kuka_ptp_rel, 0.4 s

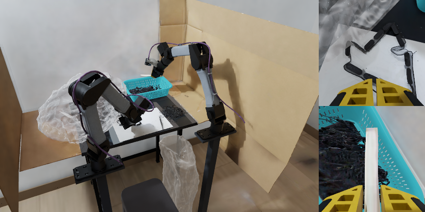R joints 8 122 101 -33 -19 -48, 532 -174 128, 51 41 -76, 81 -52 27, 15. L joints -65 85 30 -4 -44 -65, 227 100 49, 79 -3 -61, 13 -97 21, 0. Camera -773 368 796, 77 -35 -54, -41 -91 0

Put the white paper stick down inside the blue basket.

R: PTP_REL {A1 1.36, A2 3.76, A3 -6.32, A4 10.33, A5 0.33, A6 1.48}
R: GRIP(0.0)
